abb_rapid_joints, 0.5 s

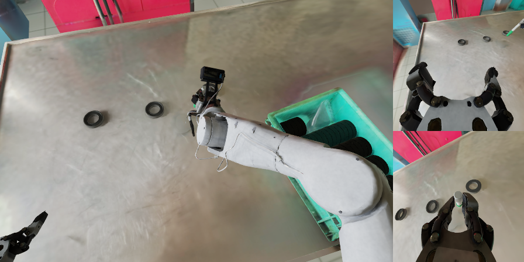R joints 22 -76 -50 -64 80 27 -25, 732 -193 141, 91 -12 -40, -24 -93 -27, 17. L joints 83 -84 -124 -128 50 -32 -63, 456 349 214, 94 -25 -24, -26 -97 -1, 120. Camera 230 -25 791, 48 -14 -87, -28 -96 0
T_ROB_R: MoveAbsJ [22.4,-75.7,-49.8,-64.3,79.5,27.4,-25.0], vmax, fine, tool0;
T_ROB_R: g_MoveTo 17.2;
T_ROB_L: MoveAbsJ [82.8,-84.3,-123.7,-127.9,50.1,-32.2,-63.5], vmax, fine, tool0;
T_ROB_L: g_MoveTo 120.2;

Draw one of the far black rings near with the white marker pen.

T_ROB_R: MoveAbsJ [17.4,-78.3,-59.0,-48.7,66.8,16.0,-16.8], vmax, fine, tool0;
T_ROB_R: g_MoveTo 0.0;
